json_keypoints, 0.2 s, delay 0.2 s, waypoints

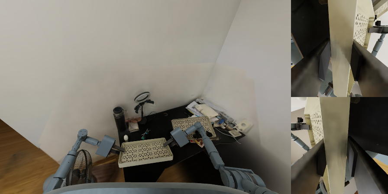R 418 -158 112, -30 82 -49, -25 -56 -79, 27. L 374 189 113, -9 -87 -48, 38 -48 79, 27. Base. Camera 22 0 875, 82 1 -57, 0 -100 -1
{"right": {"points": [453.8, -256.0, 170.9, 423.5, -144.4, 131.0, 411.7, -171.1, 93.6]}, "left": {"points": [384.7, 293.3, 170.9, 383.1, 177.5, 131.5, 365.1, 200.1, 94.0]}, "base": [0.0, 0.0, 0.000]}

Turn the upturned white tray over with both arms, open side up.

{"right": {"points": [454.7, -255.6, 161.6, 429.1, -146.8, 113.0, 424.2, -172.2, 78.0]}, "left": {"points": [387.0, 288.5, 162.0, 389.6, 176.7, 113.3, 378.7, 199.9, 78.7]}}
